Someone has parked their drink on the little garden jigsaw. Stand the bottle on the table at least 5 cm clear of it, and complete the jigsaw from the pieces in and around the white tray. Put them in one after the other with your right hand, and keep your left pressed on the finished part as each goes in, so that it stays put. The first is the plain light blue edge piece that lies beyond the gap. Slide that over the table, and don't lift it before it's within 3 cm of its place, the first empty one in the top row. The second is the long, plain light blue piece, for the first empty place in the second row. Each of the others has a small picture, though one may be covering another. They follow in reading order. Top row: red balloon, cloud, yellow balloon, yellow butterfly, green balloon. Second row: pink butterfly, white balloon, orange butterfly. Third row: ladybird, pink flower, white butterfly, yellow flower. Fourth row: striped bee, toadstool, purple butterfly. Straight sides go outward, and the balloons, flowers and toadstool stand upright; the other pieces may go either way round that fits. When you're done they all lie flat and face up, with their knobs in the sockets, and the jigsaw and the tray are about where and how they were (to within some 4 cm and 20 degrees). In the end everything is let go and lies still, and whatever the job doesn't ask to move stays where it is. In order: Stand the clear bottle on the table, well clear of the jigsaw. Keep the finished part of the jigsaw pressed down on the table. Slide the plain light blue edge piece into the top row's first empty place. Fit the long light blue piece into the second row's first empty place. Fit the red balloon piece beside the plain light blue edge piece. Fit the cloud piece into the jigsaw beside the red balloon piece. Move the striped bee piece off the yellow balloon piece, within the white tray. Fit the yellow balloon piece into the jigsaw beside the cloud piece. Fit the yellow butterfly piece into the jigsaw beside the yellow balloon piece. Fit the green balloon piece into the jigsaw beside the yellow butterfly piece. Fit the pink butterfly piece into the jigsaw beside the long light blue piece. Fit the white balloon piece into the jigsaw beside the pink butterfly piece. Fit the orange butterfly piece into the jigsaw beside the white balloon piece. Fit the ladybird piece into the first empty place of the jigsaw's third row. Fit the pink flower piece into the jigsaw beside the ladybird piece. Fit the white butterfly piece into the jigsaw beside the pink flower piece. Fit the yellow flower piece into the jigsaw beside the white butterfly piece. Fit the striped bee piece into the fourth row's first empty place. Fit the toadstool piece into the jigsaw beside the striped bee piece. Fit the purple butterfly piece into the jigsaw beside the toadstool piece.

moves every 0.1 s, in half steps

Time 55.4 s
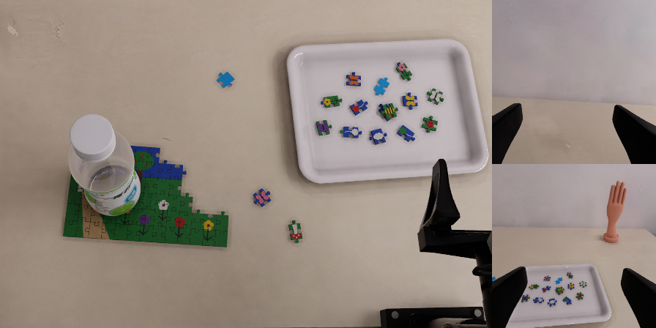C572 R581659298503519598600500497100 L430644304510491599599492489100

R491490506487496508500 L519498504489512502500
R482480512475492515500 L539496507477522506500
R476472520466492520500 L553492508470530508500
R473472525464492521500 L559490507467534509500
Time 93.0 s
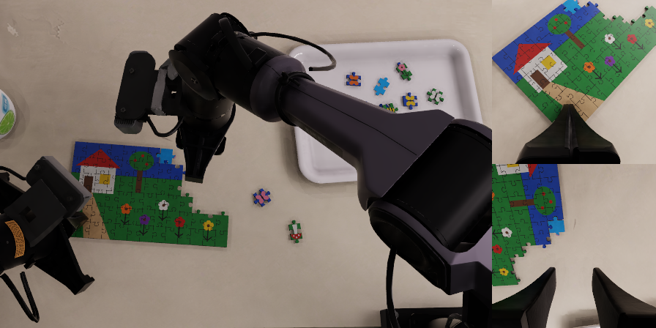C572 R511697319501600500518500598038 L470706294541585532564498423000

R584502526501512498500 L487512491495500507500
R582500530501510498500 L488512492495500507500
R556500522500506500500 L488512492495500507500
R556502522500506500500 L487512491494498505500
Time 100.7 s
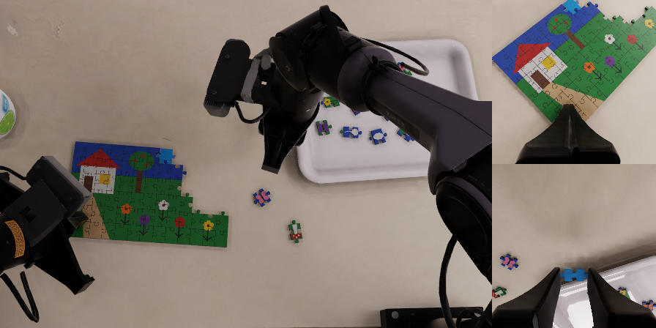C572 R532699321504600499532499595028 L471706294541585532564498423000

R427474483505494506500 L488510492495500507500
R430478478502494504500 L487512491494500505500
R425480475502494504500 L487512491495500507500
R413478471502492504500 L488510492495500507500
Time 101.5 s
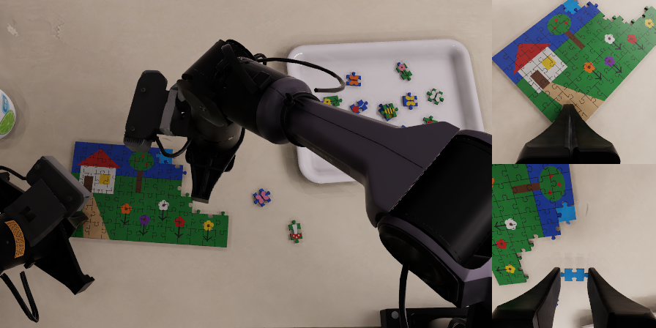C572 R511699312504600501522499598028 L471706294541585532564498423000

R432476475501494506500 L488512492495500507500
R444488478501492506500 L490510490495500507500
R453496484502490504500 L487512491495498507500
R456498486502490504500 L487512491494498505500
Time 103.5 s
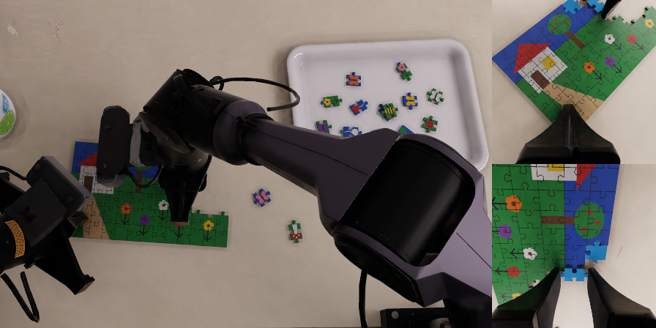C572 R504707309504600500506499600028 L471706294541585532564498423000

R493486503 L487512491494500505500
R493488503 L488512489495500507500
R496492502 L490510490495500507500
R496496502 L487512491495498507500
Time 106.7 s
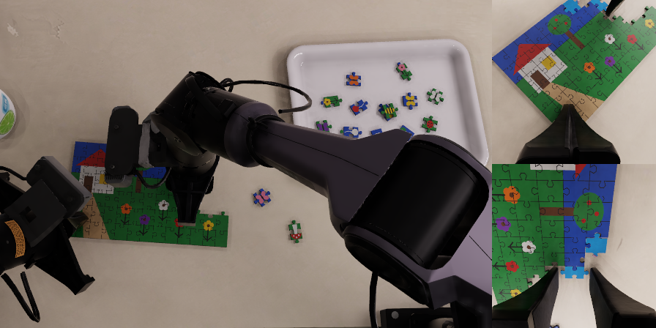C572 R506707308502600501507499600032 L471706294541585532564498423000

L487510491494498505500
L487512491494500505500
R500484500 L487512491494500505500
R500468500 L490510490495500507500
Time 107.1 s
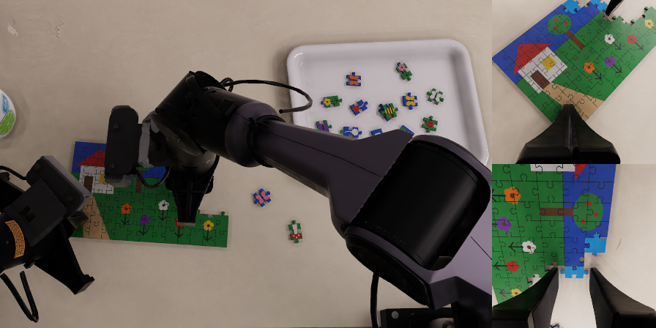C572 R506706309502600502507498600032 L471706294542585532564498423000

R517446507500492500500 L488512489495500507500
R533432513500482500500 L487512491495498507500
R555450523501478498491 L488510492494498505500
R571476527499478497491 L487512491494498505500
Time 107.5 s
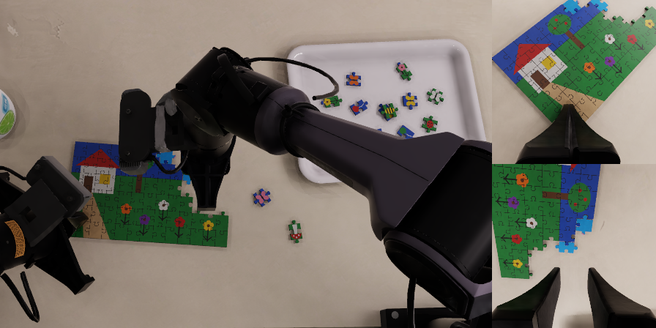C572 R511697312500600503499497600026 L471706294541585532564498423000

R578498527498480496495 L487512491495500507500
R581504527498480496500 L488510492495500507500
R582502530499480497500 L487512491495500507500
R578500532501480498500 L487512491494500505500
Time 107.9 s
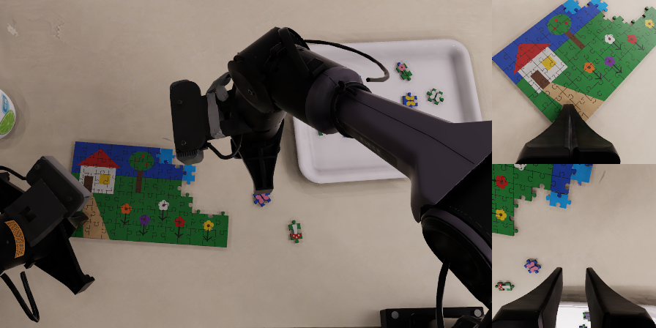C572 R525697316501600500489500599024 L471706294541585532564498423000

R578500535501480498500 L487510491494500505500
R580500536502480497500 L487512491494500505500
R579500533502480497500 L487512491495500507500
R581500534502478497500 L488510492495500507500
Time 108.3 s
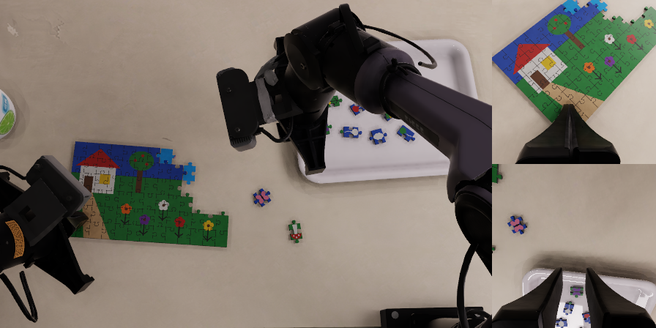C572 R537697322501600500480500598024 L471706294542585532564498423000

R583500535502478497500 L487512491495500507500
R583500535502478497500 L487512491495498507500
R584500534501478496500 L488510492495498507500
R579500530499478497500 L487512491495498507500
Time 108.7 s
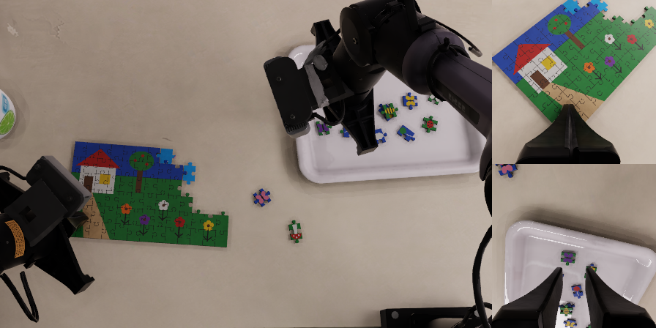C572 R551697328500600501470499595024 L471706294541585532564498423000

R571500527499480497500 L487512491494498505500
R553502522499484497500 L487510491494498505500
R541510518501484496500 L487512491495500507500
R532516517501482496500 L487512491495500507500
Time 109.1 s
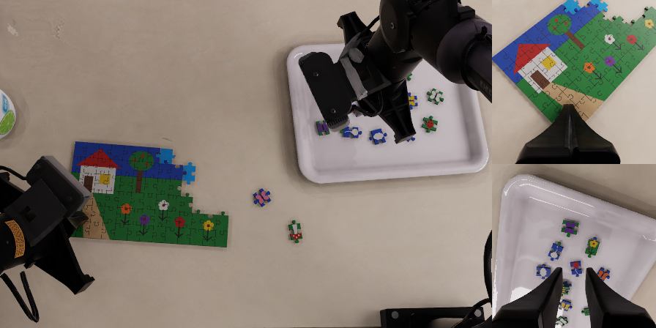C572 R559697330500600501462499593024 L471706294541585532564498423000

R527520517499482497500 L488510492495500507500
R523522513499486497500 L487512491494498505500
R516522509499488497500 L487512491494498505500
R508524506499488497500 L488510492495500507500
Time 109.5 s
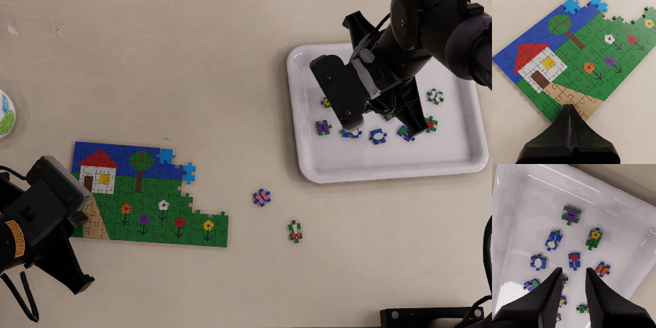C572 R562699333500600502456498590024 L471706294541585532564498423000

R504526501498488496500 L487512491495500507500
R504528498497488498500 L487512491495500507500
R505530496495490497500 L487512491495498507500
R505524496495492497500 L487512491495498507500
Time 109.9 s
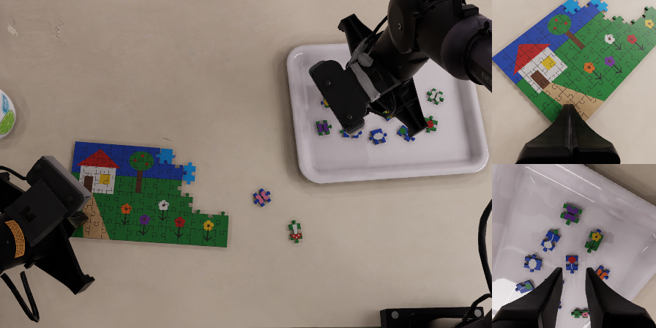C572 R562701333500600503451497587024 L471706294541585532564498423000

R505518493495496497500 L487512491494498505500
R505514493 L487512491494498505500
R505512493 L487512491494500505500
R503512495 L487512491494500505500
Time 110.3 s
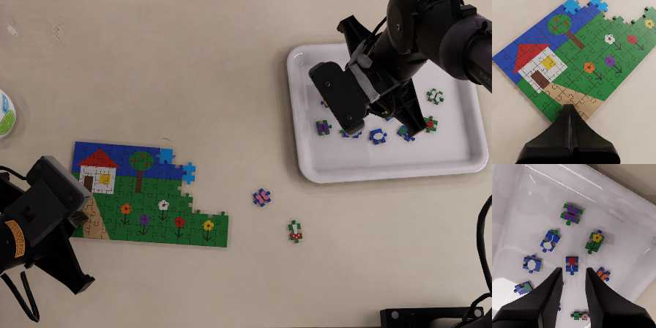C572 R562702333500600503451498587024 L471706294541585532564498423000

R503512495 L488512489495500507500
R503510495 L488512489495500507500
R501504498 L487512491495498507500
L487512491494498505500
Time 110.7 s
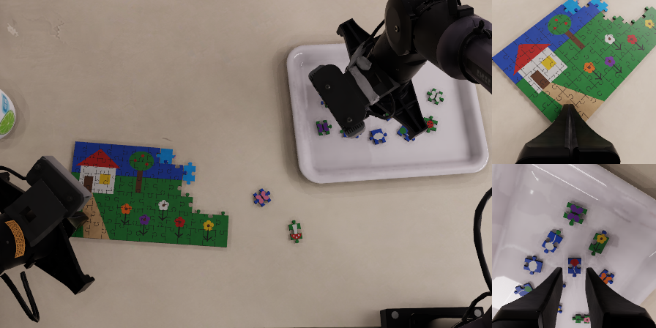C572 R563703333501600501450499587024 L471706294541585532564498423000

L487512491494500505500
L487512491495500507500
L487512491495500507500
L487512491495500507500
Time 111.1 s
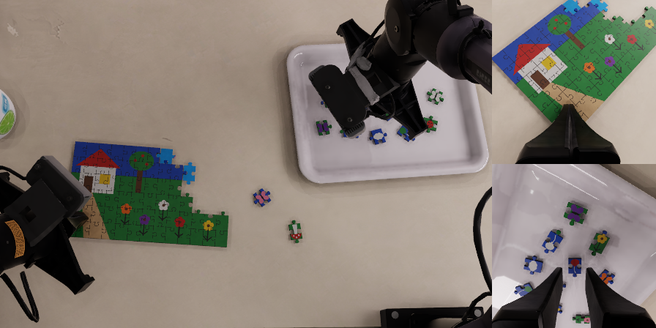C572 R563703333501600501450499586024 L471706294541585532564498423000

L487512491494498505500
L487512491494498505500
R500508500 L487512491495500507500
R500516500 L487512491495500507500
R499520502 L487512491495500507500
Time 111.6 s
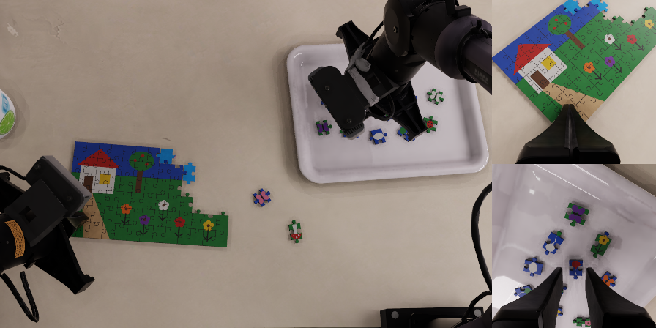C572 R563705333501600501450500586024 L471706294541585532564498423000

R499520502 L487512491495500507500
R500518500 L487512491495500507500
R499518497 L487512491495498507500
R499512497 L487512491494498505500
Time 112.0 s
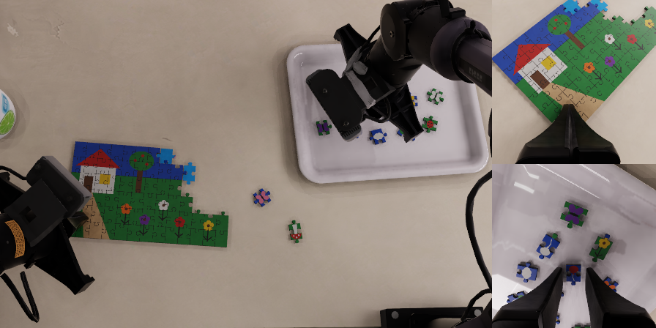C572 R563707333501600501450499586024 L471706294541585532564498423000

R499506497 L487512491494498505500
R501506496500500500485 L487512491494498505500
R501506496500500500485 L487512491495500507500
R501506496500500500494 L487512491495500507500
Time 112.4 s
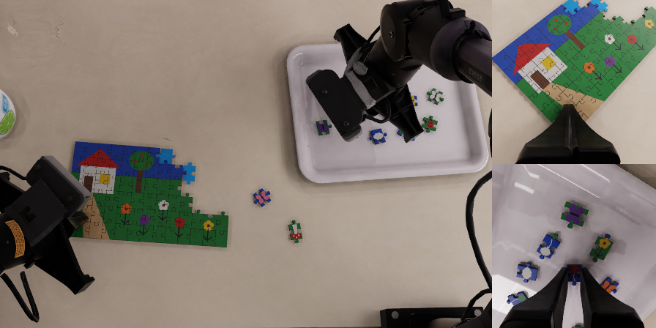C572 R563707333501600501450499586013 L471706294541585532564498423000

R501506496 L487512491495500507500
R501506496 L487512491494500505500
R501506496 L487512491494500505500
R499496497500500500504 L488512489494498505500
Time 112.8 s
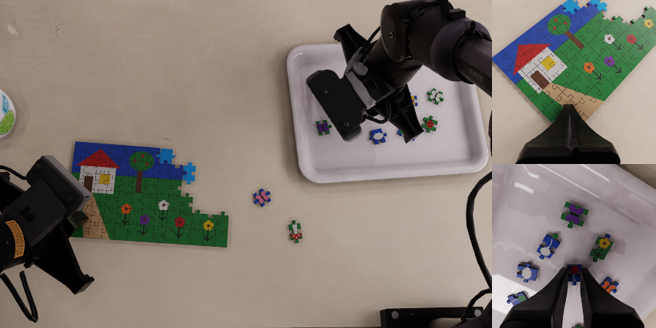C572 R563707333501600502450499586013 L471706294542585532564498423000

R499488497 L488512489495500507500
R501472496 L487512491495498507500
R499454497 L487512491495498507500
R501458498499546502500 L487512491495498507500
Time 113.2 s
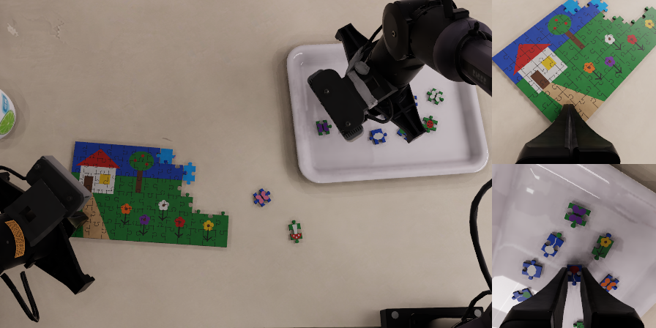C572 R563705332501600501452500588013 L471706294541585532564498423000

R499468502501594503500 L487512491494498505500
R497478508502628504500 L487512491494500505500
R498480510505642503500 L487512491494500505500
R482462505505614503500 L488512489495500507500
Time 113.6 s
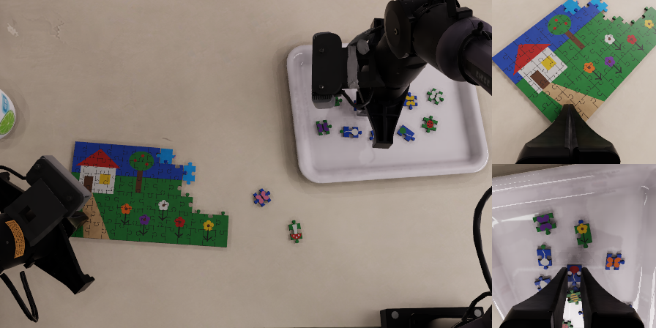C572 R563704331502600499516500599013 L471706294542585532564498423000

R467442499505584503500 L487512491495500507500
R441448491503554502500 L487512491495498507500
R424462486503544502500 L487512491495498507500
R421476487503536502500 L487512491495498507500
